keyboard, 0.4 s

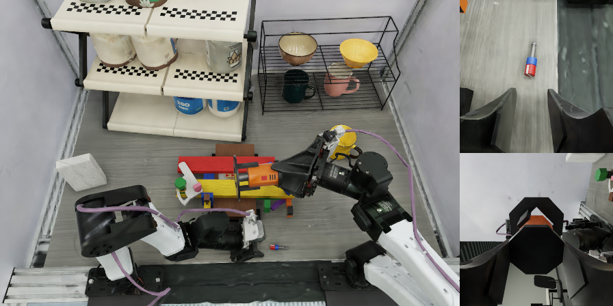R 96 658 360, -92 1 40, 1 100 -1, 58. L 72 923 274, 92 39 5, 7 -4 -100, 37. Camera 953, -1 85 53, 100 1 0

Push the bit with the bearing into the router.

R> x40 L> x1
